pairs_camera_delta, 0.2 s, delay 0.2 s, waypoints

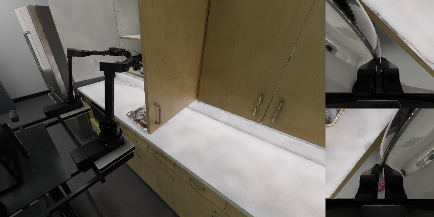R -48 -262 1141, 42 43 80, -6 -86 50, 8. L -206 -356 1294, 47 43 77, -88 30 37, 7. Camera 780, 0 -85 -52

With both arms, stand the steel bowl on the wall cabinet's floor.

R: position x=+30 y=-23 z=+27 rotation rx=+1.2 ry=-1.1 rz=-0.9 grip=-8 | L: position x=+30 y=-23 z=+27 rotation rx=+0.6 ry=-0.2 rz=-1.6 grip=-7
